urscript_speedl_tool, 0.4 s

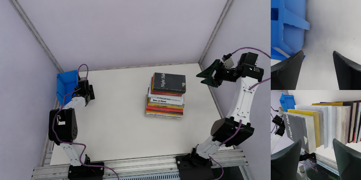R 332 635 482, -58 54 61, 62 78 -11, 56. L -372 922 546, -36 68 64, 93 18 33, 52. Camera 976, -2 84 54, 100 2 0

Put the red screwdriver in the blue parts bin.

speedl(in_tool([0.000, 0.000, 0.000, 0.00, 0.00, 0.00]), a=5) # right
rq_move(90) # right
speedl(in_tool([-0.004, -0.025, 0.003, 0.00, -0.01, 0.00]), a=5) # left
rq_move(106) # left
